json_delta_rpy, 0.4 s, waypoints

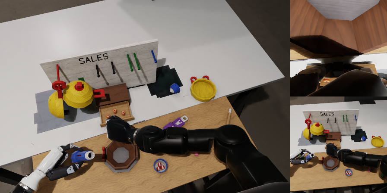R 515 81 14, 52 -5 -85, 9 100 0, 16, tips -31 89 169, -32 130 175, -32 98 117, -52 101 114, -69 103 109. L 395 212 120, -1 -93 -37, 95 -13 30, 26, tips -7 88 173, -7 136 184, 6 98 122, 25 101 123, 44 103 122. Camera 141 72 862, 48 -13 -87, -25 -97 0

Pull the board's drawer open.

{"right": {"position": {"x": -4.5, "y": -0.1, "z": 0.2}, "rotation": {"roll": 0.0, "pitch": -0.1, "yaw": 0.0}, "grip": 0.37, "thumb": {"thumb_x": -0.1, "thumb_y": -1.6, "thumb_z": 0.4}, "index": {"index_x": -0.1, "index_y": 1.7, "index_z": 0.6}}, "left": {"position": {"x": 0.1, "y": 0.2, "z": 0.1}, "grip": 0.00, "thumb": {"thumb_x": 0.0, "thumb_y": -0.5, "thumb_z": 0.1}, "index": {"index_x": 0.0, "index_y": -0.3, "index_z": -0.1}}}
